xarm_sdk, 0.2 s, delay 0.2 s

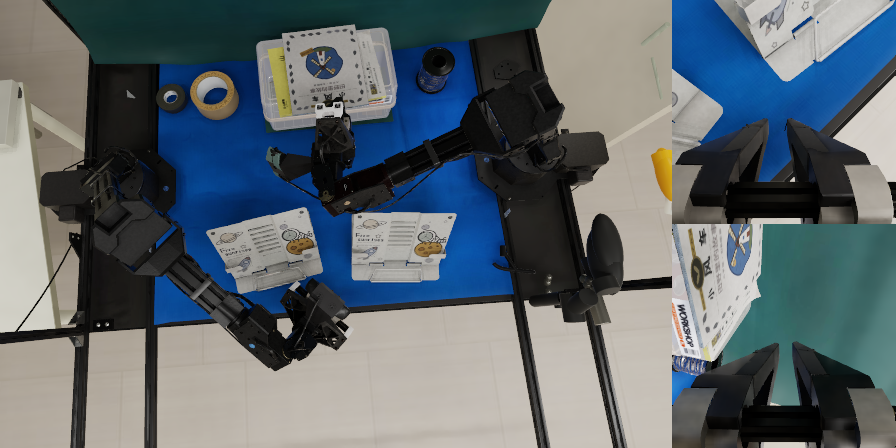R 60 -33 258, 97 -11 -20, 22 14 97, 8. L -292 6 74, 48 -47 -74, -70 -72 1, 12. Camera -318 -2 941, 21 -1 -98, -8 -100 0
right.set_servo_cartesian([60.4, -32.5, 258.4, 101.9, 9.3, 85.2])
right.set_gripper_position(115)
left.set_servo_cartesian([-292.4, 5.7, 74.1, 179.6, -42.4, -43.8])
left.set_gripper_position(172)

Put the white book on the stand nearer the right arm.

right.set_servo_cartesian([63.9, -43.5, 198.2, 102.2, 4.1, 78.5])
right.set_gripper_position(229)
left.set_servo_cartesian([-292.5, 5.7, 73.9, 179.6, -42.4, -43.8])
